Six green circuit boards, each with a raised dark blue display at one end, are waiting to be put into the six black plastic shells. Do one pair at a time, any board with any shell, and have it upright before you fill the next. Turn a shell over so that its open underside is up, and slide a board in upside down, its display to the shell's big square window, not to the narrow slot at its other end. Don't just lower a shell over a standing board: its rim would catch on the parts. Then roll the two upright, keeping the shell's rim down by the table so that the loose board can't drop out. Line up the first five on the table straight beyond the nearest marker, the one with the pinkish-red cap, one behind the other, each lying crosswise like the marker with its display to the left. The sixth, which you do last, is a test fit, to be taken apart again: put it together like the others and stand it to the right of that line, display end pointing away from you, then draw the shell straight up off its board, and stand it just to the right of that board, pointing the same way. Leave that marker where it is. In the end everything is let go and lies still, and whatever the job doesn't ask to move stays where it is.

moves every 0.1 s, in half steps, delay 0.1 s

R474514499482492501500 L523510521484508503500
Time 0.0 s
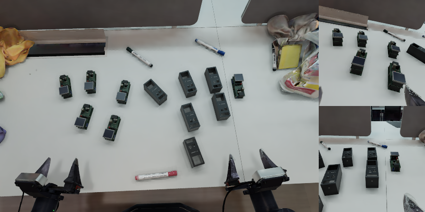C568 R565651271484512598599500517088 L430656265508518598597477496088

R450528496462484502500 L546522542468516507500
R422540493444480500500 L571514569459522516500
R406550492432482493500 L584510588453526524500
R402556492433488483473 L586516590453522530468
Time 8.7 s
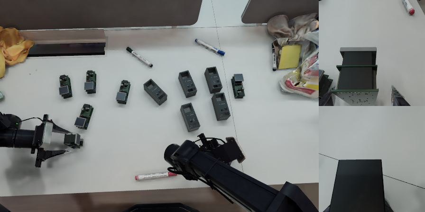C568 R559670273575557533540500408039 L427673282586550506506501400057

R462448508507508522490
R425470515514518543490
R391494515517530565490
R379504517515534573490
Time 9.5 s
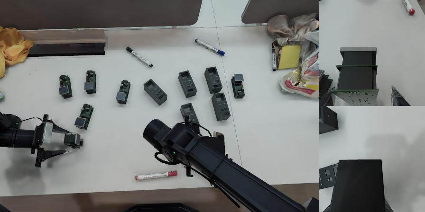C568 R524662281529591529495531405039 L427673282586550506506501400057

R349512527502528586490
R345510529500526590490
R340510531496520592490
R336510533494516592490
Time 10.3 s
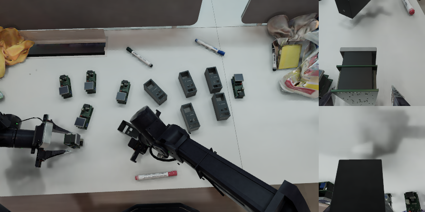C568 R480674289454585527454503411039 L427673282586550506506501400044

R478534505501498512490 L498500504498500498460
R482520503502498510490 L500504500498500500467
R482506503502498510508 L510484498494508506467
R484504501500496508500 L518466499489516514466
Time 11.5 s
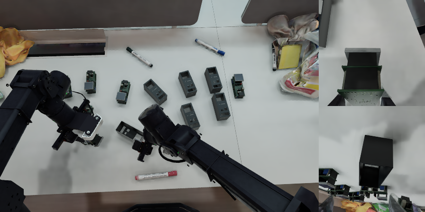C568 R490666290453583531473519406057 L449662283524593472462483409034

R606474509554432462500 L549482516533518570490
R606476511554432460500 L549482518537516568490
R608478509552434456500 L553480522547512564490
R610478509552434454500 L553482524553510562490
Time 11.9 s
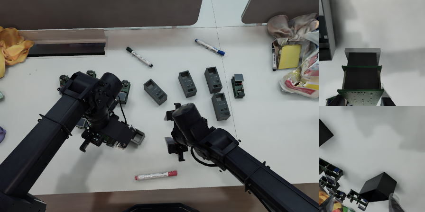C568 R512662292460583539519549415057 L461658285481598493456485412034

R612480509548434448500 L557488529568504551490
R614480511546434446500 L559490533583502536490
R616482511541436442500 L547504534575500519490
R618482511539436440500 L539514534564498509490
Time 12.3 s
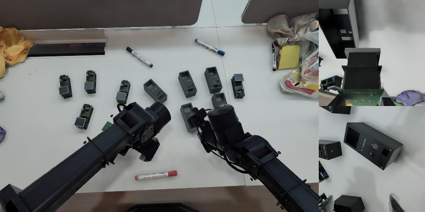C568 R536659293471583548564554445057 L474659286458585532451509413034

R620482511533438435500 L521522529542496504490
R620482511531438431500 L507518526528496503490
R616482509523440431500 L501506520518498503490
R614482509519442433500 L499496516512498503490
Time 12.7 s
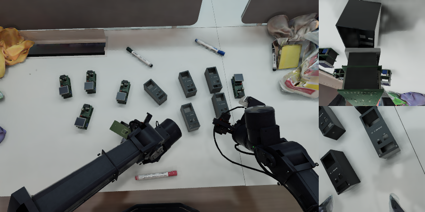C568 R560656294487583555595527481057 L476664288457579544453522415034

R586484508512454446500 L499492514510498504490
R562486509508464460500 L499492514510500504490
R526492507505478478500 L497492512508500504490
R506490508504488492500 L497492512508500504490
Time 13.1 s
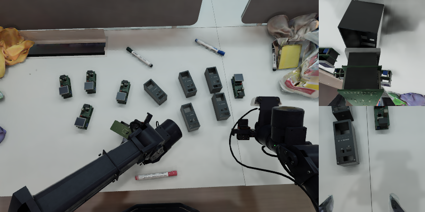C568 R574655295498583556600500503057 L476664288456578545453523415034

R496490508504494500500 L498494510506500502490
R496492508 L500496508
R494492510504496502500 L500498504
R494490510
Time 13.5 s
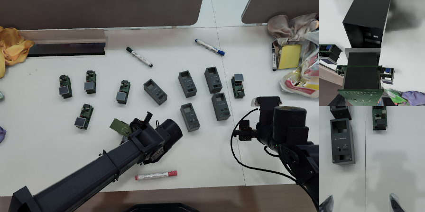C568 R574655295498583556600499504057 L476663289456577547453524415034

R494492508
R496498506
R498498504
hold
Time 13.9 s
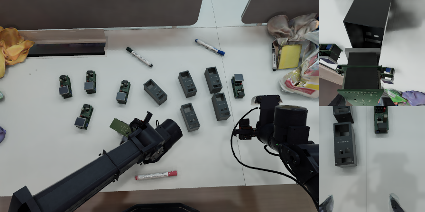C568 R574654296497582557600500506057 L476663289456576547453525415034

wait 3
L504504500
L510508500
L514510503
L516510501502502500490
L512512499
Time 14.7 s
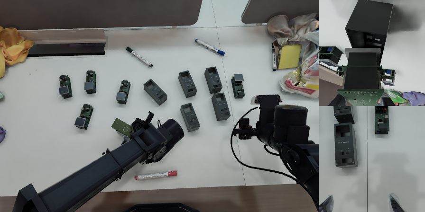C568 R574654296497582557600500506057 L478665290456576547452524415034

L506516498
L502514490
L501508484
L503508486
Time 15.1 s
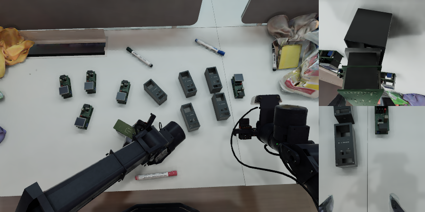C568 R574654296497582557600500506057 L478667289455576547452524416034

L504510492498500498490
L504510496
L506514494498500496490
L504514496492498500490
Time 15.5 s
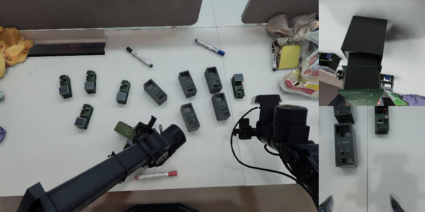C568 R574654296497582557600500506057 L479669288456576548452525416034

L506510498484498501490
L504508498480498505490
L502508496478498505490
L500508494478498507490
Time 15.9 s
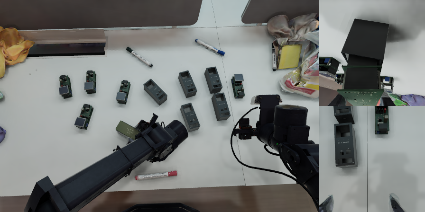C568 R574654296497582557600500506057 L480670290453579539453515413034

L500508494478498507490
L500506494478498507490
L500506492478498507490
L498512492484498503490
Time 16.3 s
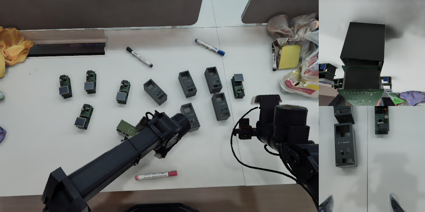C568 R574654296497582557600500506057 L480670291449580531454505411034

L498516492488500499490
L500518494492500496490
L502520496492500494490
L502514494494500496490
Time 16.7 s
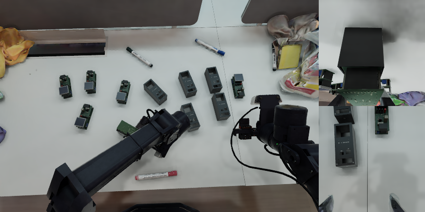C568 R574654296497582557600500506057 L480673291450582528454503411034

L502508494
L502504492
L502504492
L502504492
L502504492
L502502494
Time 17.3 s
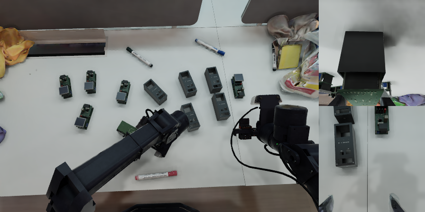C568 R574654296497582557600500506057 L480673290450582528454502411034

L500502494
hold
hold
hold
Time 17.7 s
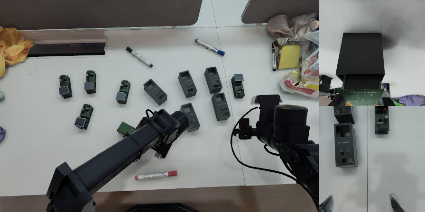C568 R574654296497582557600500506057 L480674290451583527454501411034

hold
L500500500500500500528
L500500500500500500528
L500498500500500500524
L500500500500500500506
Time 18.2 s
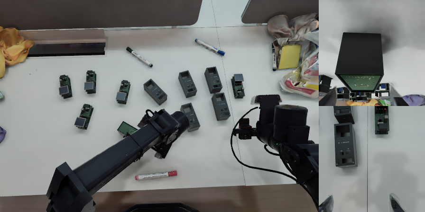C568 R574654296497582557600500506057 L480674290450583527454501411060

hold
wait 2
L506512500
L510526498500502502500
L512534497
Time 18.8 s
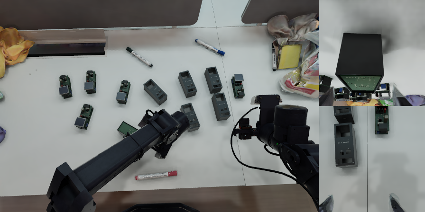C568 R574654296497582557600500506057 L481675290451583527454501411061

L510532496
L506516500502500500460
L502506502502500500460
L500502502502500502460
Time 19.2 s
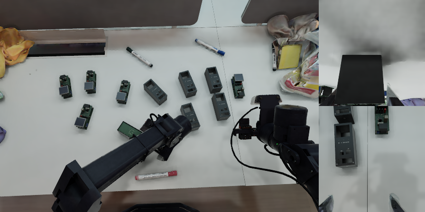C568 R574654296497582557600500506057 L482679289450582527452500412039

L498504500500500502461
L496480500496500500461
L494458500490500498461
L482442495471498483490
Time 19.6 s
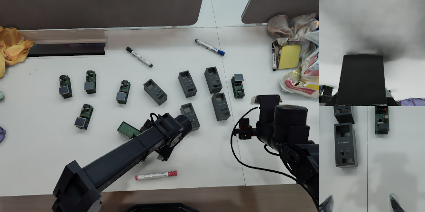C568 R574654296497582557600500506057 L483676289451584525453499412039

L472438491453498468490
L468444489454502446490
L470456489465506432490
L478464491471510423490
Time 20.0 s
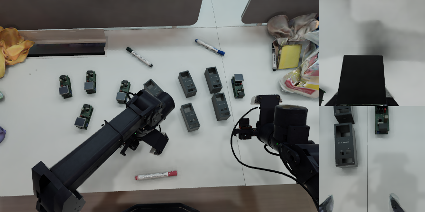C568 R574654296497582557600500506057 L476666287479598500453489413039

L486468493476514419490
L486468491471512421490
L484468489467510422490
L487472485463504420490
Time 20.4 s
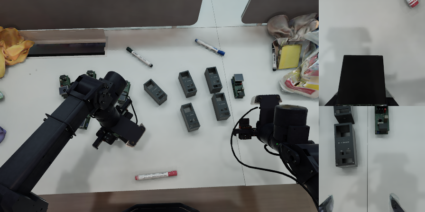C568 R574654296497582557600500506057 L471661287527595482447499415039

L487474483463498420490
L493500486465492428490
L495520488465486436490
L502534494474490457490
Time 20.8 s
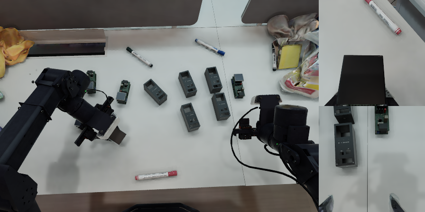C568 R574654296497582557600500506057 L466663285564568465452501412039

L506532498483492473490
L510520500493496484490
L508516502499496488490
L508506502500496492508
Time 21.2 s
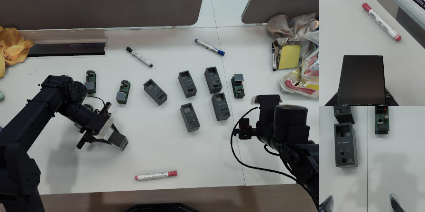C568 R574654296497582557600500506057 L466669284571559462454499411039

L506502504500496494500
L508502502502498496525
L506504502502500496524
L506500500506500508515
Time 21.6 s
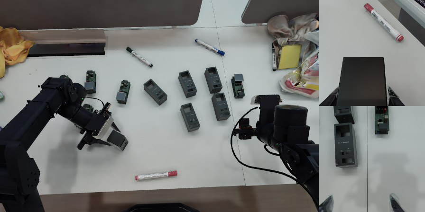C568 R574654296497582557600500506057 L466670284572559463455500411061

L506496500511498521500
L506496500522498541500
L506496502530496555500
L504500504533496564500
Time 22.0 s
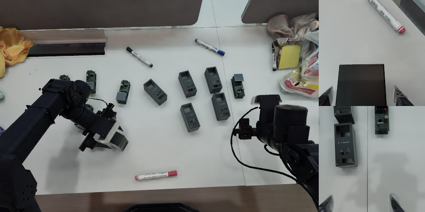C568 R574654296497582557600500506057 L467669283555578471453501412063

L504502506535494568500
L500502506537492568500
L500500506537492568500
L498498508537492568500
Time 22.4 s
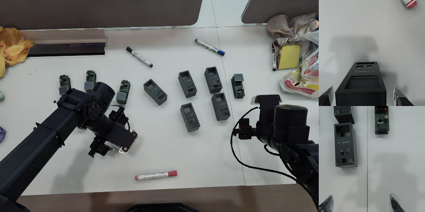C568 R574654296497582557600500506057 L469669283515599493452501412063

L496498506537492570500
L496494504539492568500
L496494504537494568500
L494494502537494570500
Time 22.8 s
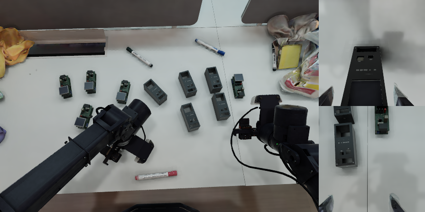C568 R574654296497582557600500506057 L470669283466592519452500412063

L492492502537494572500
L492490502535494564500
L492488502532496555500
L492488504521496533500
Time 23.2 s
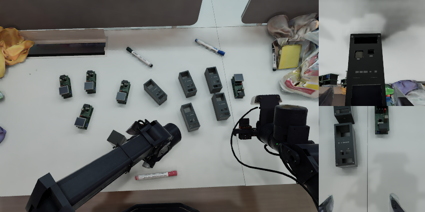C568 R574654296497582557600500506057 L470669283436570533454499411063

L492490502509498512500
L494490504506498502500
L496494504
L496494504
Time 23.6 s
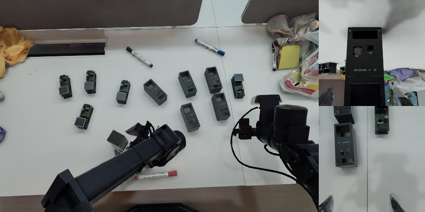C568 R574654296497582557600500506057 L470669282432565534455500411063

L496494504
L496494502
L496496500
hold
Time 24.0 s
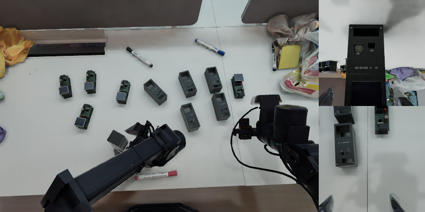C568 R574654296497582557600500506057 L470668283432565535454500411063

hold
hold
hold
L500498498500502500460
L500498496500502502460
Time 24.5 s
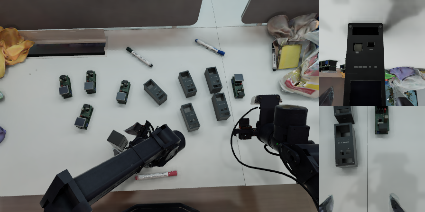C568 R574654296497582557600500506057 L469668283432564535454500411050

L502498498500502500460
L502500498500502500462
L510480494500506498462
L523460489502512496462
